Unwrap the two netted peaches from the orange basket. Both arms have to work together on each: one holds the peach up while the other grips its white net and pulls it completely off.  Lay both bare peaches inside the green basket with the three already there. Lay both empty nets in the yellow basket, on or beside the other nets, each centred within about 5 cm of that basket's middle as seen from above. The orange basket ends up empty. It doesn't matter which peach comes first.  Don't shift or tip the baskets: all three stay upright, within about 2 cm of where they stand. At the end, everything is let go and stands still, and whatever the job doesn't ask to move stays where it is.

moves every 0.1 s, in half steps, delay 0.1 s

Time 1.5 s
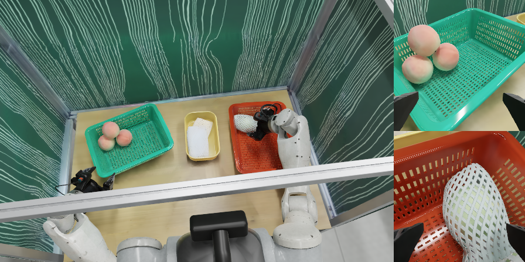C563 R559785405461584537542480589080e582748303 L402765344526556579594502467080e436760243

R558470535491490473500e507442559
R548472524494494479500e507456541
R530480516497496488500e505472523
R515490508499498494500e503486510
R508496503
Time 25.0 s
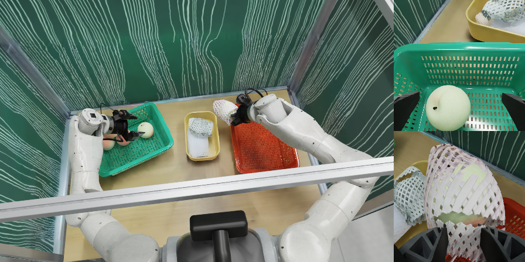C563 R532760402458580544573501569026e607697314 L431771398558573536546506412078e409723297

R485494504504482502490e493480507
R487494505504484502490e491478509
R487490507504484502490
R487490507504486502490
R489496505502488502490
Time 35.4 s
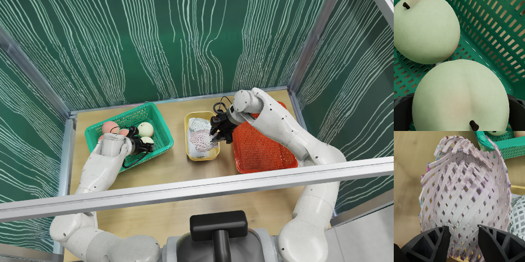C563 R509764378449585488477500597024e591708325 L433797384529588538595480475071e401724284

L487512492485492506490e506494519
L496504498494498501490e503498508
hold
hold
L504498502
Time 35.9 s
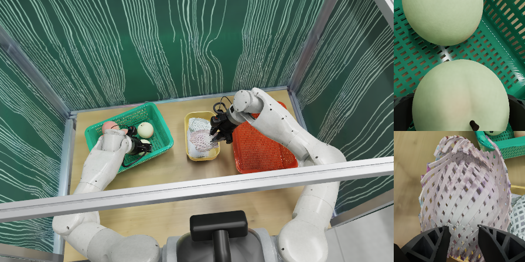C563 R509764378449585488477500597024e591708325 L431799383526591533596480479071e402723287

L504498502
hold
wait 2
R491508505502506502490e500512498
R470530515502524504490e495538493
R453558523499542506490e485572486
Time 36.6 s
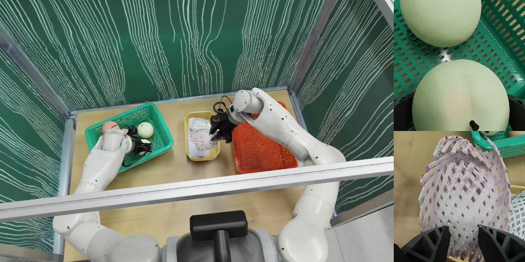C563 R507765381447585494486498599024e590712323 L432798384526591533596480479071e402723288

R455584521497552506490e479594475
R476596515494556501490e480600465
R498594504492550497490e482590462
R503568494494534497490e488562468
R499534488496512500490e496530483
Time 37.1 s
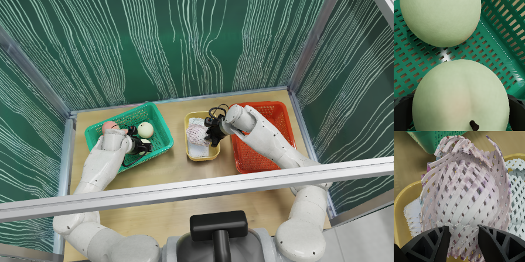C563 R504784387450585517530499595024e587728318 L432798384526591533596480479071e402723288

R497510492
hold
hold
hold
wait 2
R500500500500500502519 L500500500500500500514
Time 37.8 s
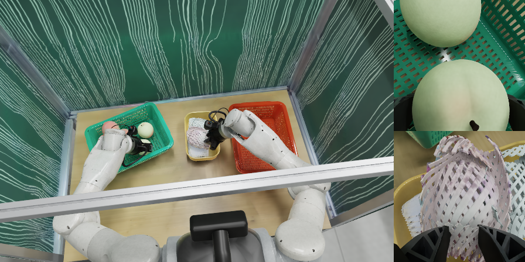C563 R504785386450585517530499595024e586731317 L432798384526591533596480479071e402723288

R500500500500500502519 L500500500500500500510
R500500498498500500516 L500500500500500500508
hold
hold
hold
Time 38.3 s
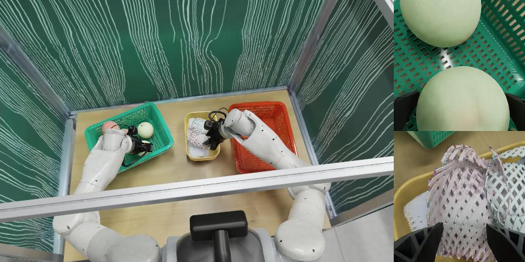C563 R503785386450585516530500595041e586731317 L432798384526591533596480479078e402722287

hold
R504482500 L494476499
R506466499 L490452499
R512442499 L481420504
R518430500 L479404504
